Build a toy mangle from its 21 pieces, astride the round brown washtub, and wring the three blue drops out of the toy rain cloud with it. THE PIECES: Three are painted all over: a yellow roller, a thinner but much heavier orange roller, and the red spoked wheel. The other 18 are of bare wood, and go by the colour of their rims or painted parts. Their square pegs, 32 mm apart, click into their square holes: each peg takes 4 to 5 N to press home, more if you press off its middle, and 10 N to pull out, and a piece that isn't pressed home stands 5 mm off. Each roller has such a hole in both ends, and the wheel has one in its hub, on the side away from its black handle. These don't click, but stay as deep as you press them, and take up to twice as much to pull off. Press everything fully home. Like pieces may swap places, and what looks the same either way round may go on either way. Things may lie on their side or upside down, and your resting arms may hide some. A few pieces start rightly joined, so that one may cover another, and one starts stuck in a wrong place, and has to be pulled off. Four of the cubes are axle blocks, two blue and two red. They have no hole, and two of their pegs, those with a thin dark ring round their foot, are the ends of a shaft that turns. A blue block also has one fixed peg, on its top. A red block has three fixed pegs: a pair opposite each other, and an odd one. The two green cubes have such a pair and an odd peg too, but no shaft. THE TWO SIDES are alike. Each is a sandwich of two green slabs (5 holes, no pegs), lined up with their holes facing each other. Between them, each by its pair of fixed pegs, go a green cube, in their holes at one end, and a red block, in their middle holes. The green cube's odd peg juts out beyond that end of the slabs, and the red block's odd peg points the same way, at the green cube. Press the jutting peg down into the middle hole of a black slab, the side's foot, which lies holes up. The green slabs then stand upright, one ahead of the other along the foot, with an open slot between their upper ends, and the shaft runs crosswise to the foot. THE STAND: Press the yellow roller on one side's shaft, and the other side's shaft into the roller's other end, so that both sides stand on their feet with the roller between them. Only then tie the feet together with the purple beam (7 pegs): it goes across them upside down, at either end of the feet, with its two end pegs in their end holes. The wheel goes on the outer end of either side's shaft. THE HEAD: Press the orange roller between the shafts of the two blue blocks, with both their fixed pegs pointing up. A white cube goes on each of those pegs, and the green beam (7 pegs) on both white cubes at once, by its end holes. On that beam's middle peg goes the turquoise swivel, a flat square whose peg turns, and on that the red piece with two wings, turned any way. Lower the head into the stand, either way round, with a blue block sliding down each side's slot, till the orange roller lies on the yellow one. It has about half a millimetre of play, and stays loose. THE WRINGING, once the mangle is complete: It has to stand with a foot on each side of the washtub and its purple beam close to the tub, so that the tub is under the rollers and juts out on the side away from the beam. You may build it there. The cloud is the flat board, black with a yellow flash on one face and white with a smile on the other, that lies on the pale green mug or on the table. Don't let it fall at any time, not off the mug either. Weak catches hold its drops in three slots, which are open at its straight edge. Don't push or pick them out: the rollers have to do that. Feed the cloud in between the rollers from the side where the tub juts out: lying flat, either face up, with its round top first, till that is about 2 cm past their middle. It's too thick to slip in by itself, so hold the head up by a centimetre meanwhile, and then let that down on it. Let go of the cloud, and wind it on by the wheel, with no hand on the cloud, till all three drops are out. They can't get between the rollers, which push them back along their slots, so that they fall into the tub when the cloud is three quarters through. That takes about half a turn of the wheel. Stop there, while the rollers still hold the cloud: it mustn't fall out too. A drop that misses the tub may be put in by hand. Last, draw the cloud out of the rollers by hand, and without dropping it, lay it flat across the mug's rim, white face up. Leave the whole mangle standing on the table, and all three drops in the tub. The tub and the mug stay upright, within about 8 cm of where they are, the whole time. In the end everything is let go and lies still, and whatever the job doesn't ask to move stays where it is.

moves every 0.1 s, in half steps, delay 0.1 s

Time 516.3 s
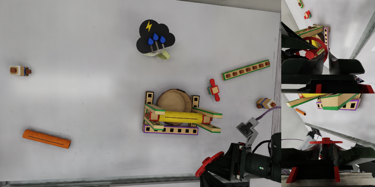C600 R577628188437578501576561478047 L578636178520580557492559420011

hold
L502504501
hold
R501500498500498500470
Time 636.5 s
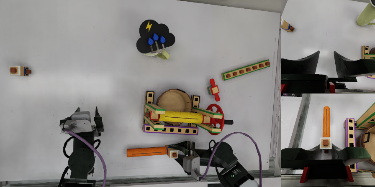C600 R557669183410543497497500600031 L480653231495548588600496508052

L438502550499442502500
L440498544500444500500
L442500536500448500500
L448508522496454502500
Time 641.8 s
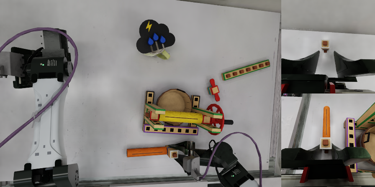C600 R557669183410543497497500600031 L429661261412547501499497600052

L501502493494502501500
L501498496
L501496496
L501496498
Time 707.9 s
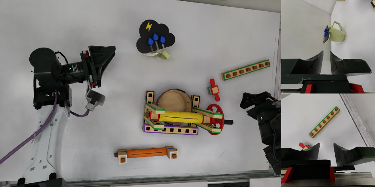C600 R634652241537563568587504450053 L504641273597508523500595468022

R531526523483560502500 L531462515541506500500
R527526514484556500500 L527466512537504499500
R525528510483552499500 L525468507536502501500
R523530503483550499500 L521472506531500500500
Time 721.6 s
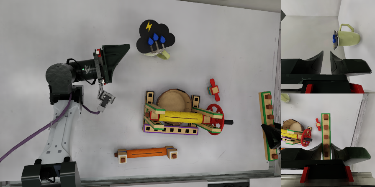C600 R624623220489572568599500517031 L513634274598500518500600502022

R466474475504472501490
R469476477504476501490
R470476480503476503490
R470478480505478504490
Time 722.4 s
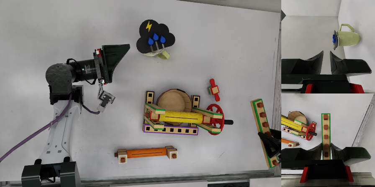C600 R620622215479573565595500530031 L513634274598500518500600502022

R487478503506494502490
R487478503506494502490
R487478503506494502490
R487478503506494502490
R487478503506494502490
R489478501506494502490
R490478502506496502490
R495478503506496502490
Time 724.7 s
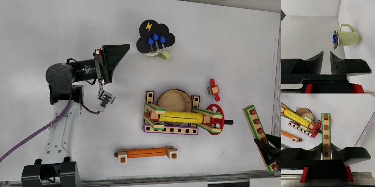C600 R613620210468571562589500546031 L513634274598500518500600502022

R421502435499438502490
R419510438499438502490
R419516438499438502490
R417522440497438500490
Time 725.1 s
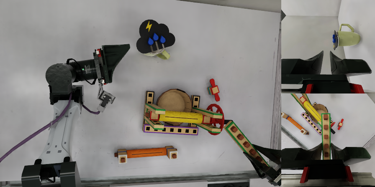C600 R601618201451570551571499570031 L513634274598500518500600502022

R419530441494440501490
R418534446494440501490
R420538450494440501490
R419544454493440499490
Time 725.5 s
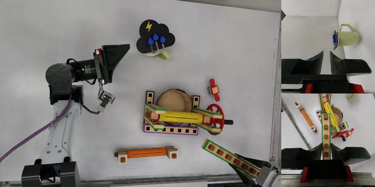C600 R588620193438570535547497588031 L513634274598500518500600502022

R418548458493440499490
R417550463493442499490
R417550468494442501490
R414548476497454503490
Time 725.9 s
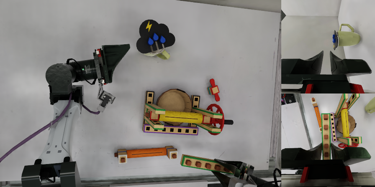C600 R576625187432572514518499598031 L513634274598500518500600502022

R413546480499464504490
R423536486501478506490
R422540491499488504490
R422544498
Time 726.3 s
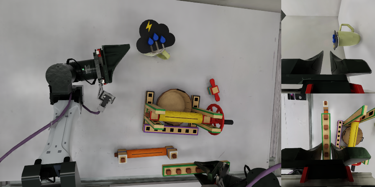C600 R564630183430571500498499600031 L513634274598500518500600502022

R425548500
R424552508497508500490
R425554513499510502490
R420554515499510502490
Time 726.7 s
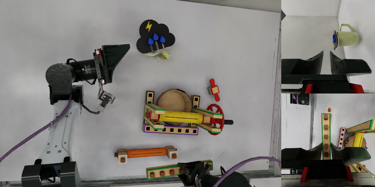C600 R552636180429571496494499600031 L513634274598500518500600502022

R443542516500510500490
R450538516500512500490
R456532519502512501490
R453532516500510500490
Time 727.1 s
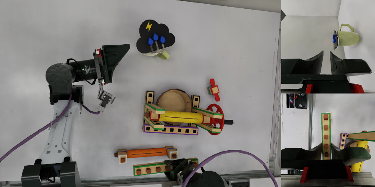C600 R543641181429570496495500600031 L513634274598500518500600502022

R459534513498508499490
R469526513500508500490
R470514517503508503490
R470508517503506503490
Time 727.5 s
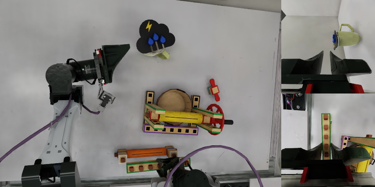C600 R538646180430571496495501600031 L513634274598500518500600502022

R472512516502506501490
R473512514502506501490
R473504517502506504490
R473498517503506505490
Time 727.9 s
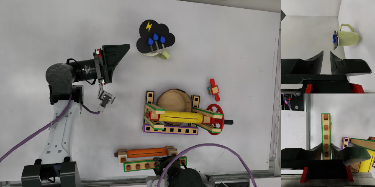C600 R536649180431572496496501600031 L513634274598500518500600502022

R472500518503506505490
R476498517503506503490
R479496516503506503490
R482494516503506503490
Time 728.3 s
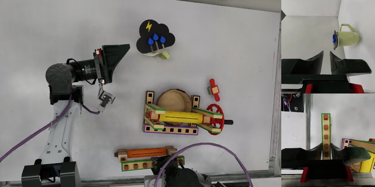C600 R534650180430572496496501600031 L513634274598500518500600502022

R485494516502506504490
R487494515502506504490
R487494515502506504490
R487496515503504503490
R487496515503504503490
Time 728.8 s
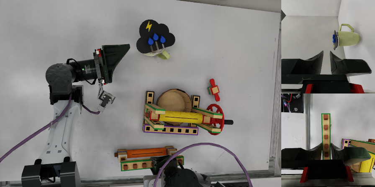C600 R534649181430572497496501600031 L513634274598500518500600502022

R487496515503504503490
R487496515503504503490
R487496515503504503490
R489496514503504503490
R492496509
R496496505
R497498503
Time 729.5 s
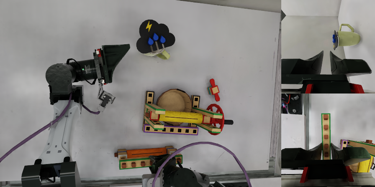C600 R532649182430571498497500600031 L513634274598500518500600502022

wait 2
R500498497
R498500493
R500502482
R500504474
R503506474
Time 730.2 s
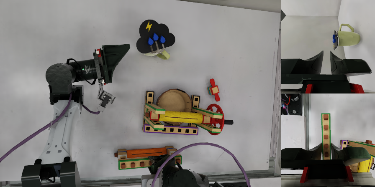C600 R531649181429571499498499600031 L513634274598500518500600502022

R509508474
R514510473
R516508471
R515504476
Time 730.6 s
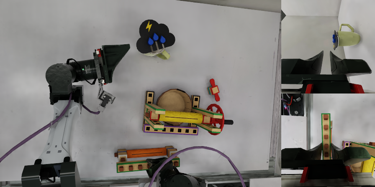C600 R530650179430571498497500600031 L513634274598500518500600502022

R514500480
R514498483
R514500483
R514500483
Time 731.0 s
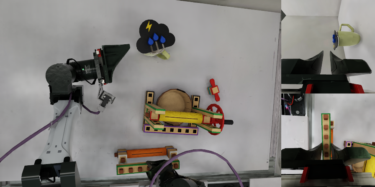C600 R530650177430571499497500600031 L513634274598500518500600502022

R514500486
R516500490
R516502490
R516500490
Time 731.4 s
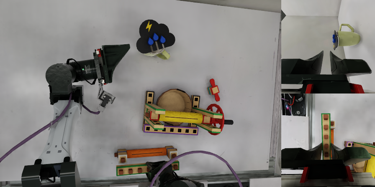C600 R530650176430571499498499600031 L513634274598500518500600502022

R516500490
R516500490
R516500490
R516500490
R514500493
R507498495
hold
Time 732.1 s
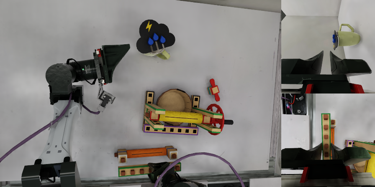C600 R532650175429571499498499600031 L513634274598500518500600502022

R501504498
R501504498
R501504498
R501504498
R501504498
R503504500
R501504498
R501504498
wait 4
R502502507
R503502515500502500490
R503502525
R502502530
R500502531
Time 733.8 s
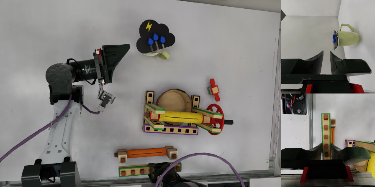C600 R532650175429571499499499600031 L513634274598500518500600502022

R496502530
R493504528
R490502528
R488498527
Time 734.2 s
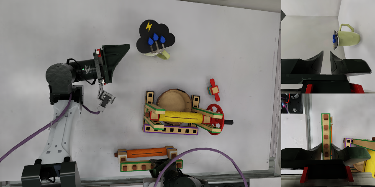C600 R533651178430571501501499600031 L513634274598500518500600502022

R487496523
R488498518
R489500517
R489500517
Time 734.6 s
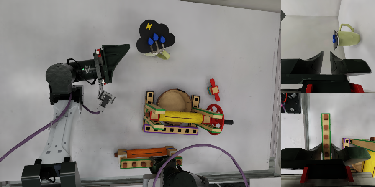C600 R533652180430572501501499600031 L513634274598500518500600502022

R487496515
R487494513
R485494511
R485494511
R485494511
R485494511
R487494513
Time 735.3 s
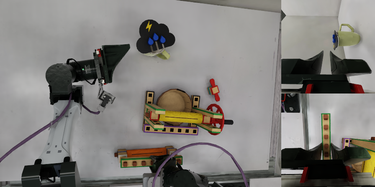C600 R533652181430572501501499600031 L513634274598500518500600502022

R490494510
R496498505
hold
hold
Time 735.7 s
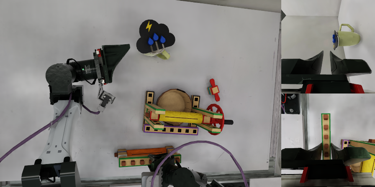C600 R532652182429571500500499600031 L513634274598500518500600502022

R497502497
R495504496498498499490
R495504496
R495506496
R495504496498498499490
R496504499
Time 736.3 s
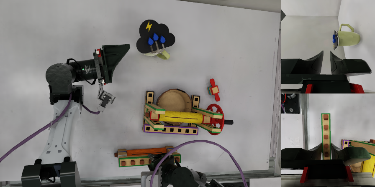C600 R532653182430571500499500600031 L513634274598500518500600502022

R496506499
R497506497497498497490
R497506497
R498504496
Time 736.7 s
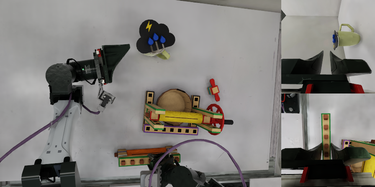C600 R532653182430572499499500600031 L513634274598500518500600502022

R499506494498498496490
R502508494
R502508494
R504508495
R502508494
R502508494
R502508494
R502508494
R502508494
R504506495
R503506497
R503506497
R503506497
R504506495
R504506495
R503506497
R503506497
R501508498497502497490
R502512501
R508522499495504493490
R515532494493504489490
R526546487490504484490
R538560482488504477490
R552574475484506469490
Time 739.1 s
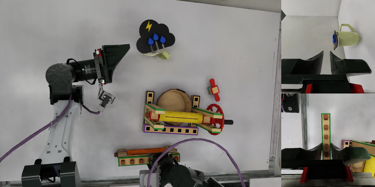C600 R532654182431572499499501600031 L513634274598500518500600502022

R565588468481506464490
R572590466480506461490
R577594462479506457490
R577594462479506457490
R576592464479506459490
R553568473484506472490
R533544485490504481490
R522530489492504488490
R514518493495502493490
R507508495497502497490
R500498500499502502490
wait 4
R498500496500500500518
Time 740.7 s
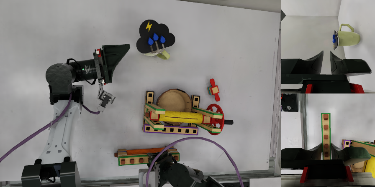C600 R532655182432573498499501600031 L513634274598500518500600502022

R497500495500498500518
R498500496500498500516
hold
R510490500
